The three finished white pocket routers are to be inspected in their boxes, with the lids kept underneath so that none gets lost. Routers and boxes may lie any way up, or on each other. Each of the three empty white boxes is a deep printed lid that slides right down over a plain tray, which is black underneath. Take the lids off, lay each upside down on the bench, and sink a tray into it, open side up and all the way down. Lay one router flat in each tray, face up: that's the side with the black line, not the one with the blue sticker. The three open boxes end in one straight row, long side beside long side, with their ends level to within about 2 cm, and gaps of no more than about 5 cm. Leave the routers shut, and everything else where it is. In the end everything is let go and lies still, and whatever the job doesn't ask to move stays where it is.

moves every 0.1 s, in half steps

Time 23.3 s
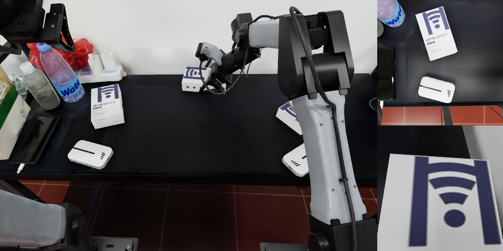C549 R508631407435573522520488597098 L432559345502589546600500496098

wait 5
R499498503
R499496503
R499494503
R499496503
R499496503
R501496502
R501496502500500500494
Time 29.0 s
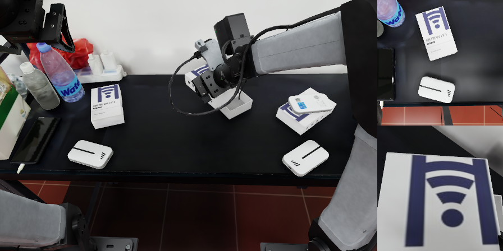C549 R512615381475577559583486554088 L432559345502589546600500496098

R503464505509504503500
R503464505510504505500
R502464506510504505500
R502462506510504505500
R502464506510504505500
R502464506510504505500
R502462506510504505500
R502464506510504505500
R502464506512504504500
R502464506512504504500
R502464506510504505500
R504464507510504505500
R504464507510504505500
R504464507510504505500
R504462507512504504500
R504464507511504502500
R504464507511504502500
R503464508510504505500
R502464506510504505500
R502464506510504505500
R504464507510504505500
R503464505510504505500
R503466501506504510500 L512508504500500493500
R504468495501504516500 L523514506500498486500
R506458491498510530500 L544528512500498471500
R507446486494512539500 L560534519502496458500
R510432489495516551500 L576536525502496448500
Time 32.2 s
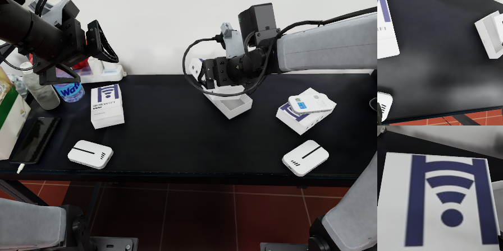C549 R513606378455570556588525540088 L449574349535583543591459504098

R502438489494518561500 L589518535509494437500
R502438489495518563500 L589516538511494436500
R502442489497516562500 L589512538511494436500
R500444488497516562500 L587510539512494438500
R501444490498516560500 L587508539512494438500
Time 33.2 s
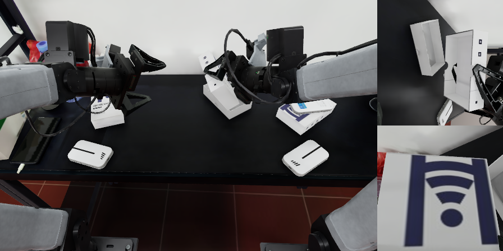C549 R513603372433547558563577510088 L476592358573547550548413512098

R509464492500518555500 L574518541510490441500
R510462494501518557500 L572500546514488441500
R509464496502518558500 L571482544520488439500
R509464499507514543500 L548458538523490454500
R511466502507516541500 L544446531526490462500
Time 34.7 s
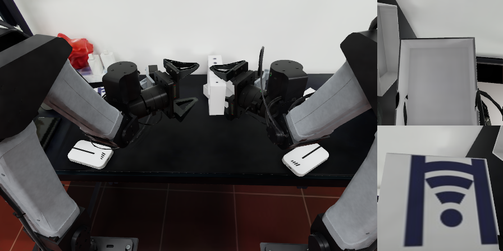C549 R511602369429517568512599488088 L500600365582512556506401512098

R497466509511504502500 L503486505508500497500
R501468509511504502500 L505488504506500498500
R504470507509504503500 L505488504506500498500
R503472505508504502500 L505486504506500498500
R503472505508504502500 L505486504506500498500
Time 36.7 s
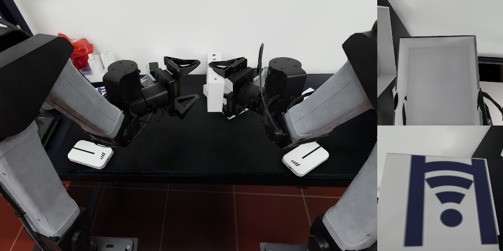C549 R510600370430515570511599489088 L501598366582509557505401509098

R501486502506500501500
R501486502
R501486502
R501486502
R501486502
R501486502
R501486502
R501488502
R501492502
R501494502
R501496502
R501496502
R501496502 L504502495
R501496502 L511502491500504500500
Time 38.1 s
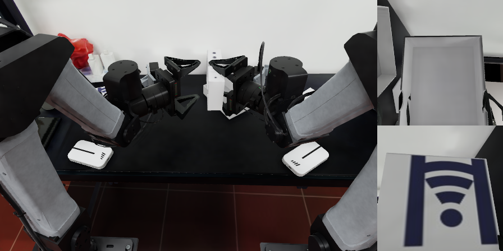C549 R510599370430514570511599491088 L501598366582509556505401509098

R501496502 L525502479500508500500
L534502471500512500500
L525502477500510500500
L522502479500508500500
L519502481500508500500
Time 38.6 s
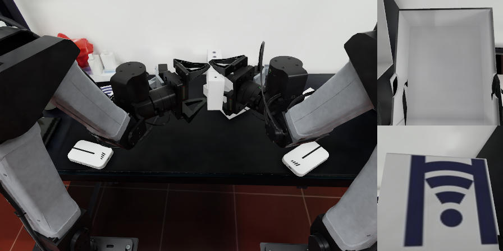C549 R510598370430514570511599491088 L506598362585509551506401508098

L524502478500508500500
L520502480500508500500
L515502483498506501500
L513502487
L514502484500506500500
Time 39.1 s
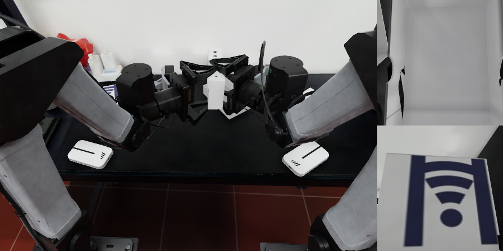C549 R511598371430514570511599491088 L509598360587509548506400508098

L515502483500508500500
R496500498 L514502484500506500500
R496500498 L514502484500506500500
R495500496 L514502484500508500500
R492502495 L512502485498508501500
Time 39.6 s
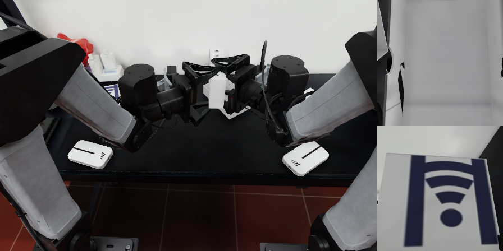C549 R512598371431513572510599491088 L511598359587509548506400507098

R492502495 L510502486498506501500
R492502495 L510502486498506501500
R492502495 L510502486498506501500
R491502494 L509502487498506501500
R491502494 L509502487498506501500
R491502494 L509502487498506501500
R491502494 L509502487498506501500
R491502494 L509502487498506501500
R492502495 L509502487498506501500
R496490498503498501500 L503502493500504500500
R500480500508500502500 L498502501500500500500
R500480500507500500500 L500502500500500500494
R500480500506500501500 L499502498500500500494
R500482500506500501500 L497504499498500501488
R500484500 L497510499497500502488
R501486502 L497514499495500503488
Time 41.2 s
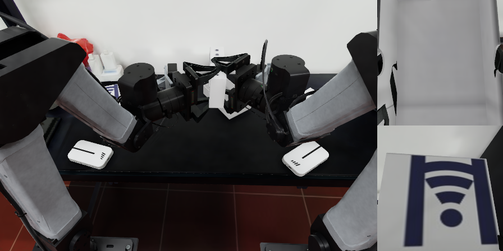C549 R512598371431513572510599492088 L511597359588507548505400505086

R500484500506500501500 L496516498493500504491
R501484502506500501500 L496516498493500504494
R501484502506500501500 L496516498493500504494
R500484500506500501514 L496516498495500503504
R500484500506500501510 L496516498493500504500
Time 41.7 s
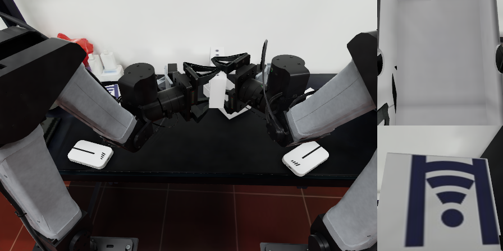C549 R512598371431513572510599492090 L512597359588507548505400505086

R501484502506500501508 L496514498495500503500
R504488502 L494512502494498502500
R504486502 L492510503494498502500
R504486502 L492510503494498502500
R508488505506504501500 L489510505494496502500
R514488507506504501500 L484510508494496502500
R529488512506508501500 L473512517493492500500
R544488517506512501500 L462512527493488500500
R559484514506514494500 L453512530494484506500
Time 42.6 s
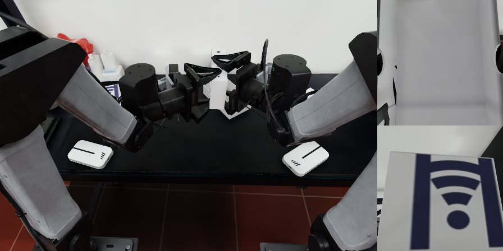C549 R513597371431513571510599492097 L511597358588508547506400504086

R575480513507516488500 L443512537496480512500
R578476500504512473500 L449516521496482524500
R575482487501506461500 L463520505497486535500
R565508472489498453500 L475514487500492545500
R560536464477496446500 L479514482505492552500
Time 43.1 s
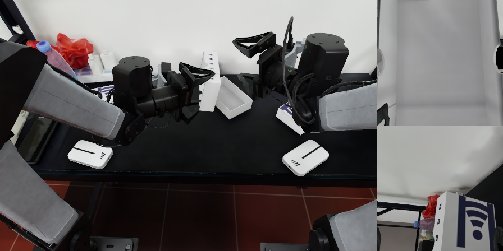C549 R526586371437516576527596502097 L507598358584523550523403506086

R559560455469496444500 L483520480504494557500
R557568449465494442500 L483526480503494560500
R562568446465496442500 L478532481502492563500
R564564444465496442500 L475530480502492563500
R565562439467496441500 L474528481502492563500
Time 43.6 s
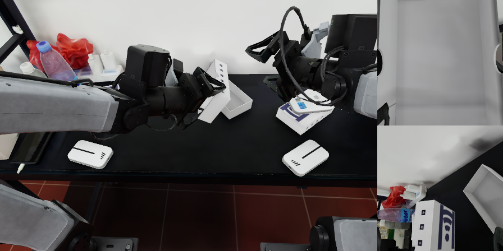C549 R536587364445542572558582497097 L509600350574548547554416501086

R567560438465496439500 L470524483505490563500
R570556436467498438500 L469524485505490563500
R572552435467498438500 L466524484506490565500
R575550432467498438500 L464520485506490565500
R577548431467500438500 L464518488508490564500
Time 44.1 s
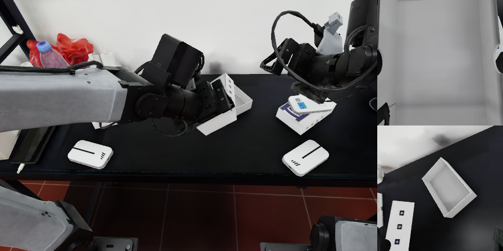C549 R547589356462565566583556494097 L510602342555571545580441496086

R577544431467500438500 L462520489508488564500
R578542429467500438500 L462526489507488567500
R578538429470498438500 L459526488506486565500
R577536427470498438500 L459520488506484565500
R573538429468498442500 L457516492508484564500
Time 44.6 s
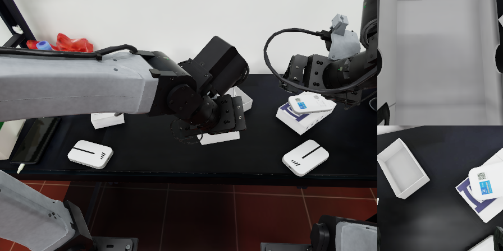C549 R557591348483578560596525494097 L511605335531584545595469492086

R568540435466498448500 L458514494510484560500
R555536448471500462500 L454512503509484547500
R541532457475502473500 L455520508510484538500
R531526463478504481500 L459522514510484530500
R527522468481506486500 L469522515510484527500
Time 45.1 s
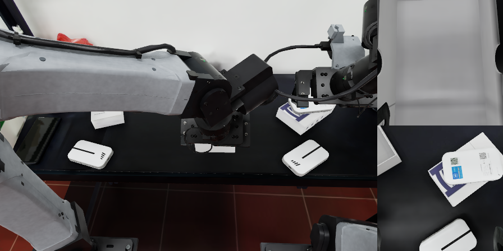C549 R564594342499585552600503497097 L510608331509588546599495490086

R524520470482506490500 L474514519510486520500
R519518474484508494500 L480508525512486511500
R515516476485508495500 L481508526512486507500
R515516479486508497500 L484512527512486504500
R515516479486508497500 L488516526511486502500
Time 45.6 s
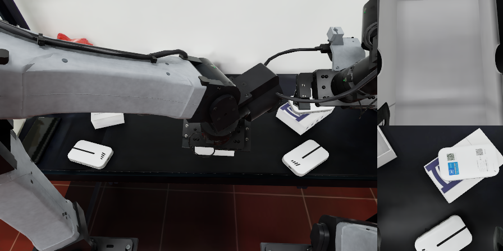C549 R565595341502586551600500497097 L510611331504588547599501490086

R516516480489508498500 L488518526511486502500
R515516479487508499500 L485516524509486503500
R515516479489508498500 L481514522508486505500
R513516480487506499500 L478510521508486505500
R513516480487506499500 L477510520508486505500
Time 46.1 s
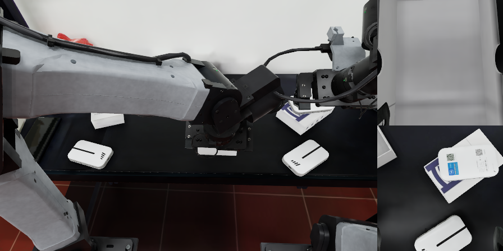C549 R565595341502586551600500497097 L512612331505587548600500490086

R515516479486508497500 L475510521509486506500
R513516480487508499500 L475510521509486506500
R513516480487508499500 L475510521509486506500
R514516481487508499500 L474510519507486507500
R514516481487508499500 L474510519507488507500
R514516481487508499500 L474510519507488507500
R514516481487508499500 L474510519507488507500
R516516480487508499500 L474510519507488507500
R512516482489508498500 L474510519507488507500
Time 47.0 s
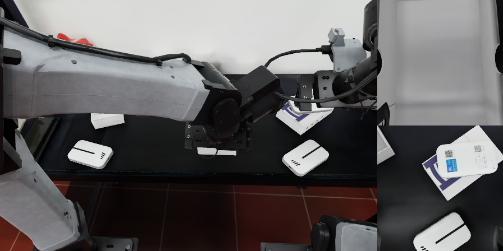C549 R566595340503587549600499496097 L511612332504587549600500491086

R509512487492506498500 L478508517506488506500
R505510490493504500500 L486506511505490504500
R503510491493504500500 L490500511503494501500
R503510491493502500500 L494500509
R505510492493502500500 L493500507
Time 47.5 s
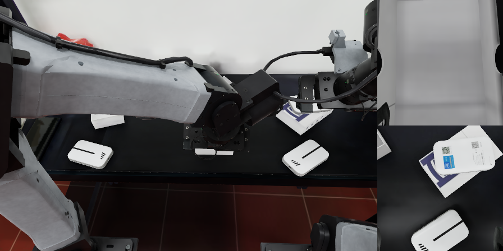C549 R566596340504588548600499495097 L510613332501586551600502494086

R505508492496502500500 L493500507
R503508493 L493500507
R503508493 L494498506
R503508493 L494498506
R503508493 L494498506
R503508493 L494498506
R503508493 L494498506
R503508493 L494498506
R503508493 L496498505
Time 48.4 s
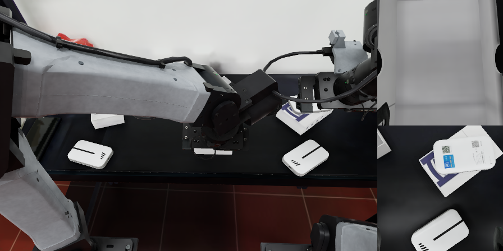C549 R566596339503588548600499495097 L509613333501586551600503495086

R503508493 L498498504
R502506496
R501506497
R501506497
R501506497
R480518510498494504500 L502508499
R459532522498488508500 L502518496
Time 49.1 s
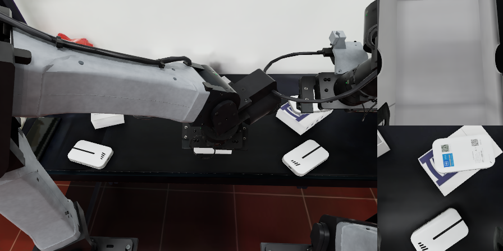C549 R566596339504588547600499495097 L509613333500586551600503495086

R442538542503478508500 L502532496
R429536555508472509500 L503544498
R431524563514472507500 L506548501
R430516569519470507500 L506544501
R428514573520470509500 L508538502502500496500
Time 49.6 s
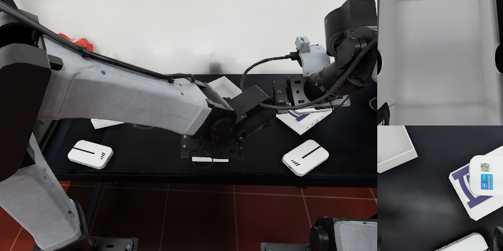C549 R554602349493587549599501512097 L508622333499586551600504495086

R423516573520466509500 L509534503
R440512558516474506500 L509526503
R440508558516472506500 L509520503
R436504563519472507500 L508514502
R425504572522466508500 L506516501
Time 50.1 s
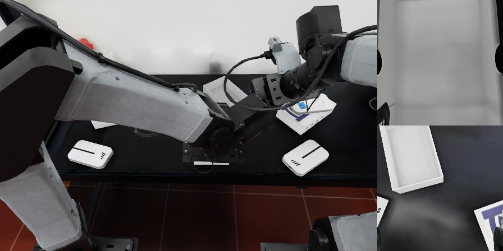C549 R545606358484584552596502526097 L509626333501586552600502496086

R436494563522472508500 L502516499
R435488568524472508500 L502514499
R432488575524472508500 L502510499
R429496574524470508500 L502508499
R440522558519476507500 L501508497
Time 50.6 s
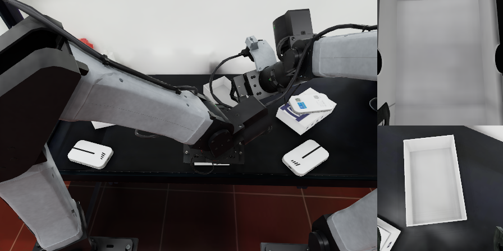C549 R534611370473580554591502542097 L509627333501585552600501496086

R451540541515480505500 L501508497
R467528533512488504500 L501508497499500503514
R480518525511496502500 L501508497499500503513
R486504516509498503500 L500508496498500501509
R489500509508498502500 L501508494
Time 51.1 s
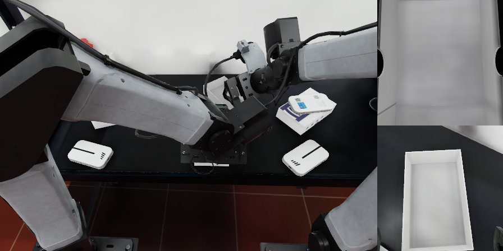C549 R531614375470576558589500546097 L509627334501585552600502496097

R489506505 L506488498
R490508499 L513470501501502497500
R489510498 L512446500
R491512497 L512426500
R491512497 L495410503498502497500
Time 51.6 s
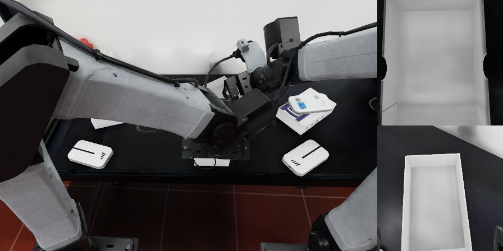C549 R531614376470575559589500546097 L510621334501585553600501496097

R492510498 L477406505495502496500
R492510498 L447430510492500503500
R492510498 L427456512490500506500
R492510498 L419478511487502509500
R492510498 L420484513487502506500
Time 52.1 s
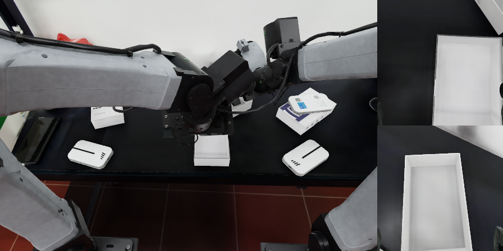C549 R531614376470575559589500546097 L498610341498585553600500503097

R492510498 L422486515489502505500
R492510498 L428482518489504502500
R492508498 L453486509491508501500
R493506500 L454486510492508498500
R496504500 L449488514492508498500
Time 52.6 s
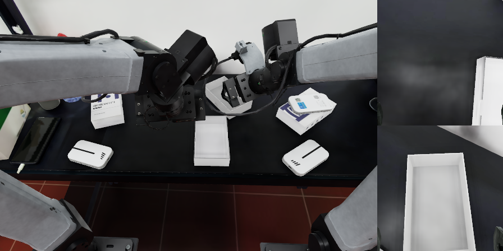C549 R530615375470575559589499546097 L486606346494586551600502508097

L438486521492504498500
R499504498 L456486516493506497500
R499504498 L463486517495508496500
R499504498 L460482523497508495500
L451474534500506493500
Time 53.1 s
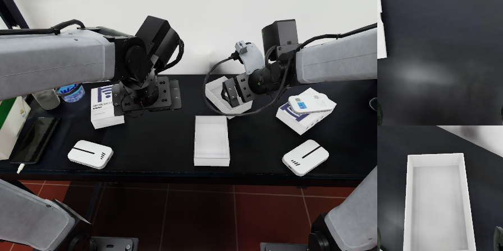C549 R530615376470575559589499546097 L470605353490587549599503514097

L463472531502506492500
L471470536503508491500
L469468544506508491500
L457464556506506491500
L469470548506508491500
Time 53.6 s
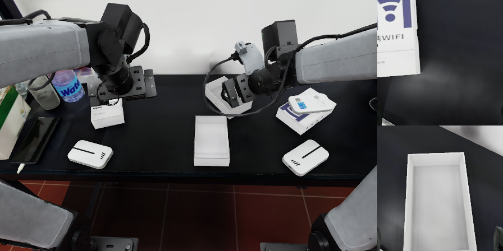C549 R530615375470575559589500547097 L457602360488587548598503520097

L471478547505510492500
L466486548503508493500
L453486556503506493500
L466484550506506494500
L468486549506508494500
